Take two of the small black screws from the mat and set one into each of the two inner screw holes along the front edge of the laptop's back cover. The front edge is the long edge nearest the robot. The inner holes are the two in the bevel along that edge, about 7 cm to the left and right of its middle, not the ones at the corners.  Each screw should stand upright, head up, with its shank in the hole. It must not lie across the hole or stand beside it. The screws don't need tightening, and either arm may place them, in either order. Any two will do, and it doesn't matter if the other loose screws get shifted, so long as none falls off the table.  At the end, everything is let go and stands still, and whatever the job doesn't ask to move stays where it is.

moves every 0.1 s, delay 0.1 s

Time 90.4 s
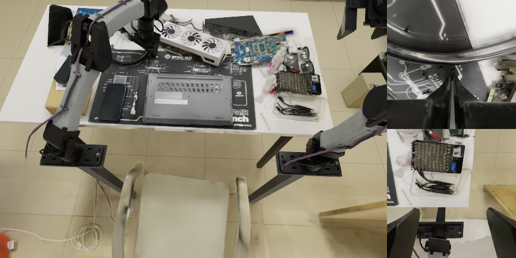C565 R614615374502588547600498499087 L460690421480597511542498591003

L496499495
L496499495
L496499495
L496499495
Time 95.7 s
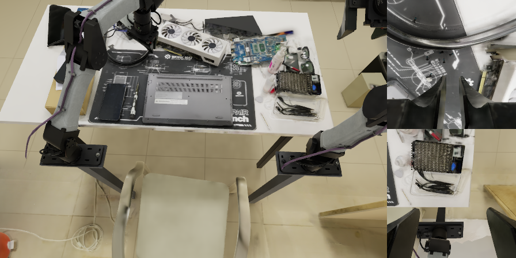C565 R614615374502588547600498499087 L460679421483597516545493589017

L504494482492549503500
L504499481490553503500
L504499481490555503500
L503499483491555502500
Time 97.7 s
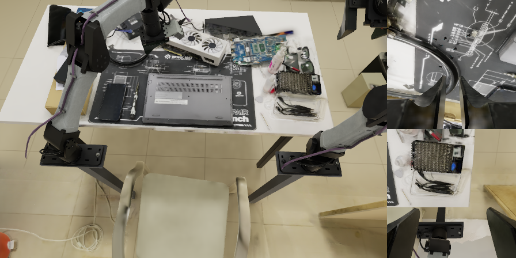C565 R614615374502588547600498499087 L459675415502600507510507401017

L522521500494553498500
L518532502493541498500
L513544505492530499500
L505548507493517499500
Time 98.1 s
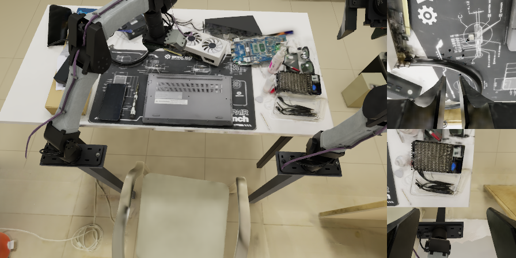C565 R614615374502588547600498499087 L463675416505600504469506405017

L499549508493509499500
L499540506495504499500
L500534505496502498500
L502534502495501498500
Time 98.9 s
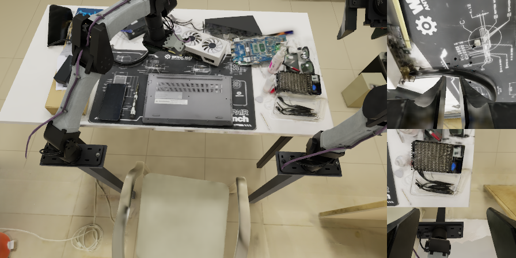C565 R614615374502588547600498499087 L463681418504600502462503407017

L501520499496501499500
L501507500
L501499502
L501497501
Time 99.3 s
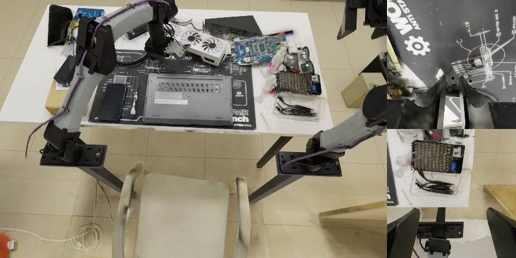C565 R614615374502588547600498499087 L463688418505600497462499408017

L501497500
L500497500
L500497500
L500497500
L500497500
L500497500
L500497500
L500497500
L500497500
L500497500
L500497500
L500497500
L500497500
L500497500
L502498499
L504499497
L502500497
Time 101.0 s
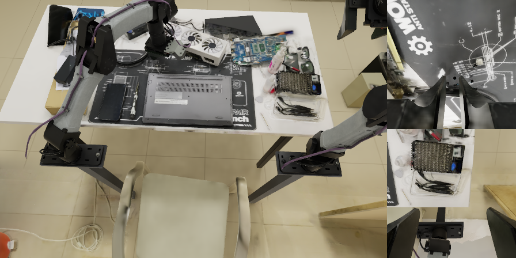C565 R614615374502588547600498499087 L463688418506600498462500408017

L500500498
L498500499
L497501500
L497501499
L498501499
L497502499
L497502499499499501500
L497502499
L497502499
L497502499
L497502499
L497502499
L497502499
L498502499
L499502499
L499502499
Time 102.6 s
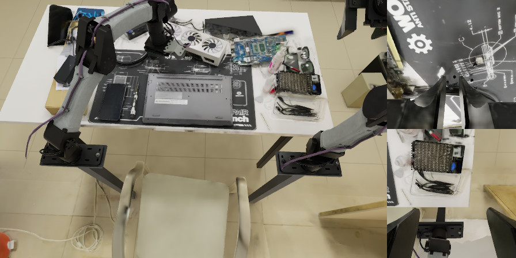C565 R614615374502588547600498499087 L463688418505600497462500408017

L499503499
L499503499
L499503499
L499503499
L499503499
L500503499
L500503499
L500502499
hold
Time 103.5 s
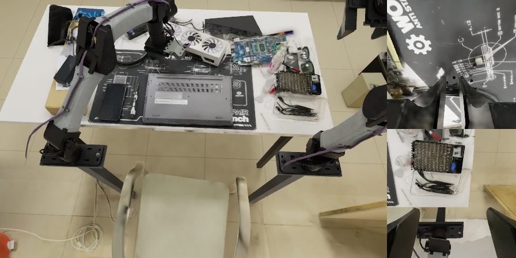C565 R614615374502588547600498499087 L463689418505600497462499408017

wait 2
L500501500
L500503499
L499505499
L499507498499500501500
L500506500
L501503502
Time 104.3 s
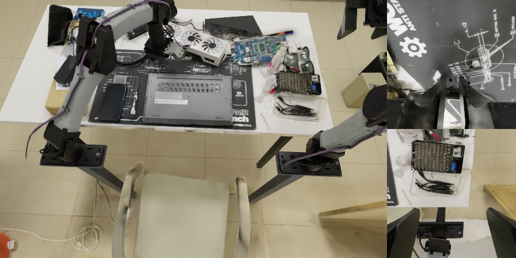C565 R614615374502588547600498499087 L462690417504600496462497407017

L501503502
L502501502
L502501502
L502501502
L502501502
L502501502
L502501502
L502501502
L501501502
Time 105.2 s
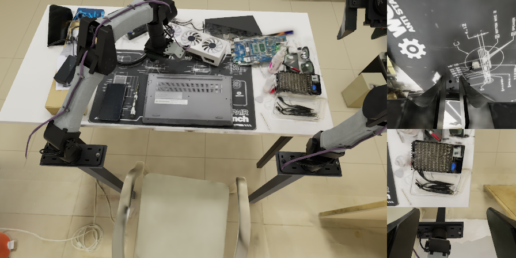C565 R614615374502588547600498499087 L462690417504600495463497407017

L501501502
L501501501
L501501501
L501501502
L501501501
L501501501
L501501501
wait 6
L500501499499500500494
L500501499499500500494
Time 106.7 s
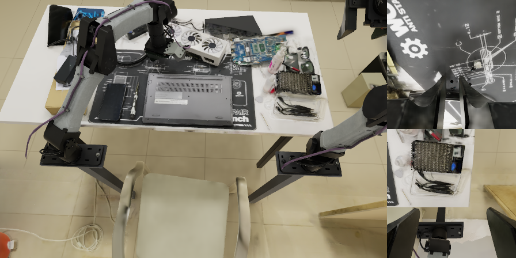C565 R614615374502588547600498499087 L462690417504600496463498407016

L500501499499500500491
L500500499500500500493
L500501500500501500495
hold
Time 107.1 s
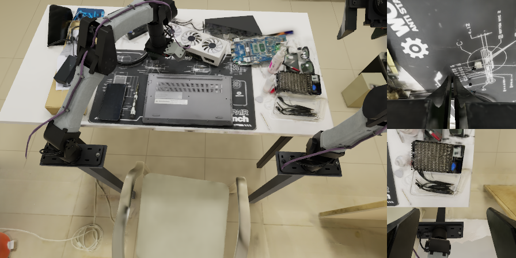C565 R614615374502588547600498499087 L462690418504600496463498407003

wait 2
L500501498499501500504
L500501499
L500501499
hold
L501489502502501498500
L503478504504501497500
L517463503514497496500
L531448503523494495500
L551448494534487492500
L570448488543481489500
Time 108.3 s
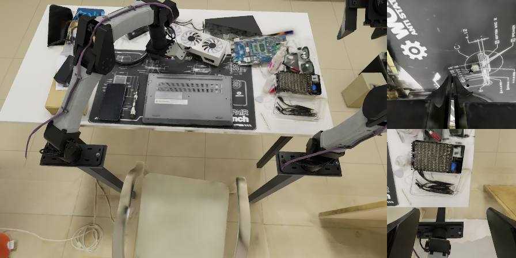C565 R614615374502588547600498499087 L467688415503600507465507407003

L573453478546474482500
L571455478548470475500
L557456475545467467500
L549452474543466460500
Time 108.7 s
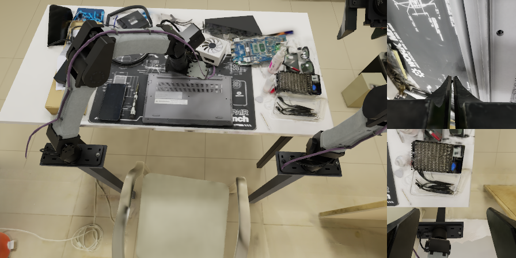C565 R614615374502588547600498499087 L485687399506592538476538411003

L540451467538466453500
L538456455533470448500
L529462447528473445500
L521463445524475442500
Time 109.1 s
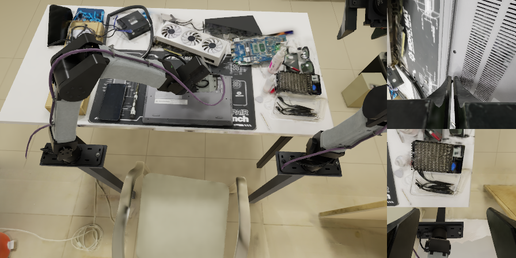C565 R614615374502588547600498499087 L492683383519570569513567427003

L505466445519476440500
L493471443515479439500
L481472445510481438500
L473474447507483437500
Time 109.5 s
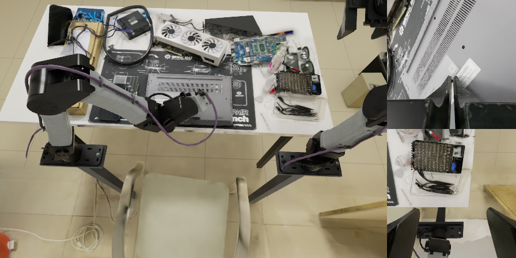C565 R614615374502588547600498499087 L489682362532545583553565445003

L479471457503485439500
L487467466500486441500
L500472478499488451500
L508477485499489459500
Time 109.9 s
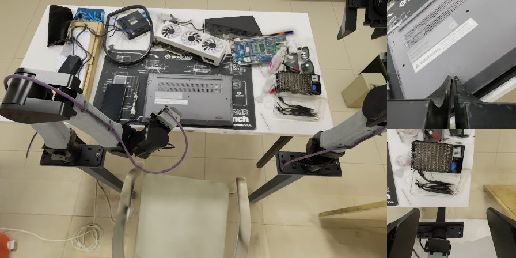C565 R614615374502588547600498499087 L479681347541526588580537452003

L510483496499489469500
L505494504499490479500
L503494506500492485500
L504490504500494488500
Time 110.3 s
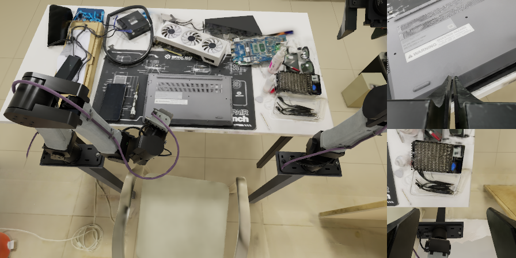C565 R614615374502588547600498499087 L480681344540518590588518457003

L504487504500495489500
L503486504500496490500
L503487504500496491500
L503487504500496492500
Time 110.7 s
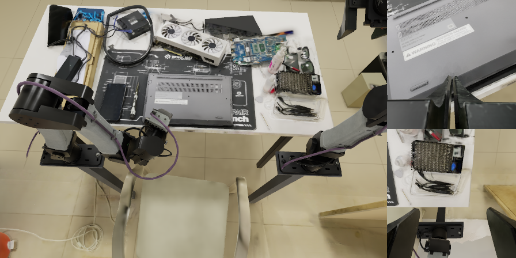C565 R614615374502588547600498499087 L481681344539517590590514458003

L502489503500497493500
L503490502500498494500
L504491501500499495500
L504492500500499497500
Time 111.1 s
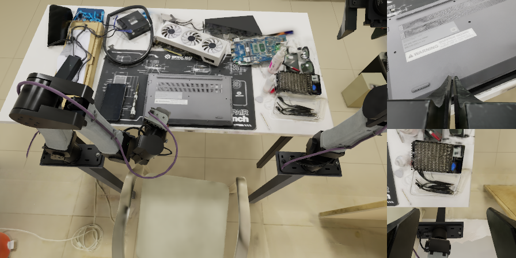C565 R614615374502588547600498499087 L481680345538515591591511460003

L503494500
L503496500
L503499499
L502500499
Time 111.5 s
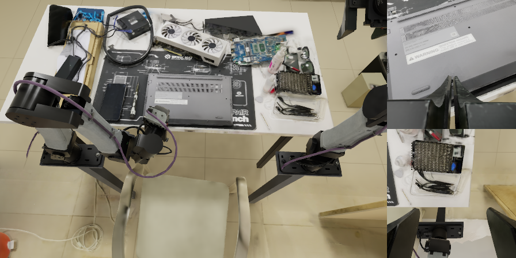C565 R614615374502588547600498499087 L481678345537514592592508461003

hold
L499502500
L499502500
hold
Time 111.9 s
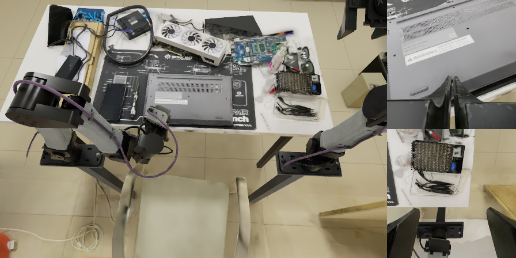C565 R614615374502588547600498499087 L481678345537514592592508461003

hold
hold
hold
hold
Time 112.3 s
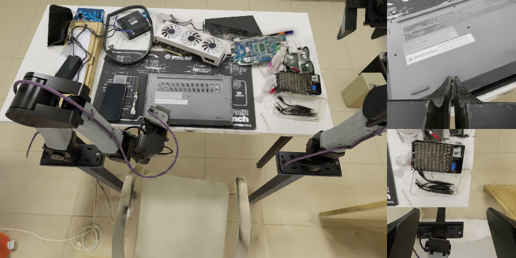C565 R614615374502588547600498499087 L481678345537515592592509461003

L500502500
L500504500500501501500
L499506500500501502500
L499507500
L498509500500501503500
L498511500500501504500
L497512500500500504500
L497514500500501505500
L497514500500501505500
L497514500500501505500
L497512500500501505500
L497512500500501504500
L497512500500500504500
L497512500500501504500
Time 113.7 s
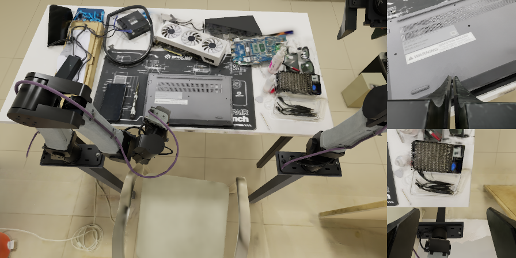C565 R614615374502588547600498499087 L481680345537515592592511461003

L498509500500501503500
L499505500
hold
hold
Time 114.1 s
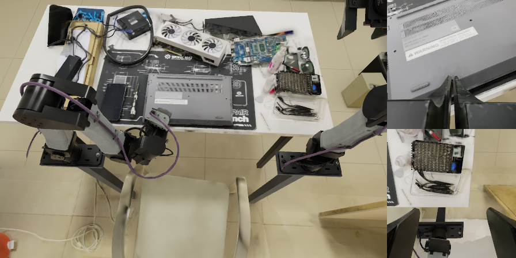C565 R614615374502588547600498499087 L481681345536516592591513461003

hold
L499502500
L499502499
L498502499
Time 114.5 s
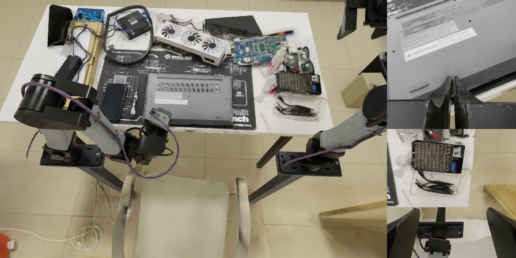C565 R614615374502588547600498499087 L481681345537515592591512461003

L498502500
L498502500
L498502500
L498502500
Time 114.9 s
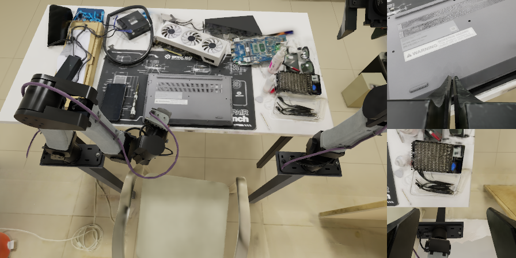C565 R614615374502588547600498499087 L481681345537515592591512461003

L498502500
L499502500
L499502500
L499502500
L499501500
L499501500
L499501500
L499502499
L499502499
L499502498
L499502498
L499502497
L499503497
L499503497
L498503498
L498502498
L498502498
L499502498
L498502498
L499502499
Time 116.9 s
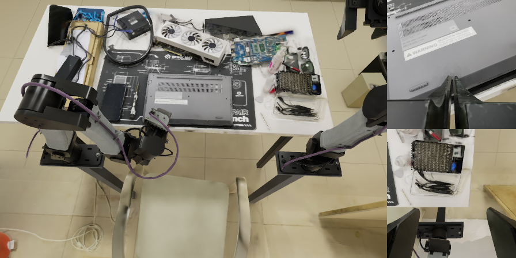C565 R614615374502588547600498499087 L481682345538516591591512460003

hold
hold
hold
hold
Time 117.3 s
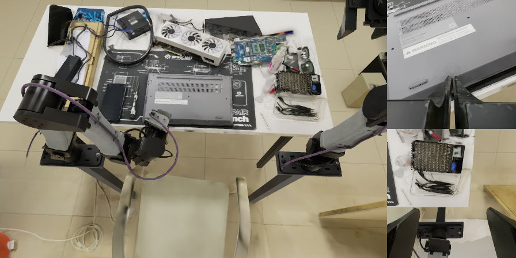C565 R614615374502588547600498499087 L481682344538516591591513460003

L501499502
L501499502
L501499502
L501499503
L502499503
L502499504
L502498504
L502499504
L502499504
L502498504
L502498504
L502498504
L502499504
L502499504
L502498504
L503498504
L503498505
L503498505
L503498505
L503497505
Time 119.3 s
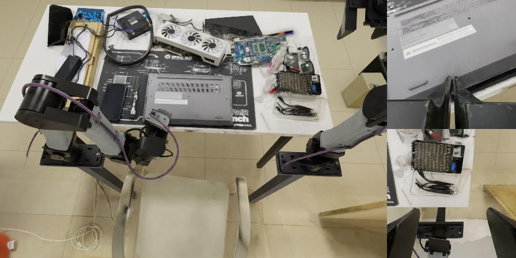C565 R614615374502588547600498499087 L481682345537516591591513461003

L503497505
L504497505
L504496506
L504496506
L504496506
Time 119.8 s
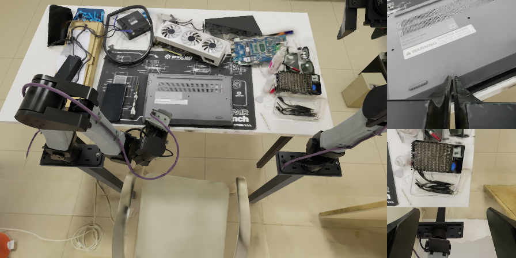C565 R614615374502588547600498499087 L481682345537516591591513461003

L504497506
L504496506
L504497506
L503497506
L503497506
L503497506
L502497504
L501498502
L501498502500499499514
L501498502500499499509
L501498502500499499505
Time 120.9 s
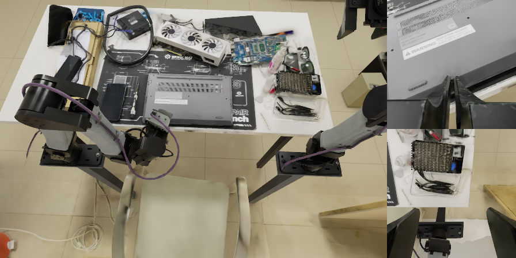C565 R614615374502588547600498499087 L481682345538516591591514460009

L500498503
L500498503
L501498503
L501498502
L502495502500499498500
L502492502500499497500
L502485499500499496506
L501478496500499496506
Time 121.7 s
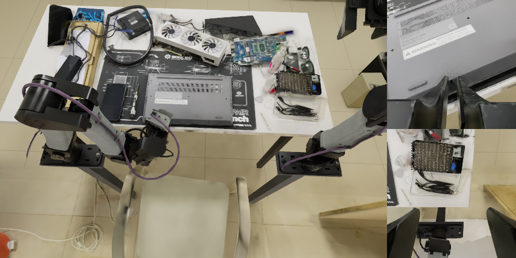C565 R614615374502588547600498499087 L481682345537516591591514460012

L498474493500499498505
L498472490500499497500
L502474491500499494500
L505479492500500493500
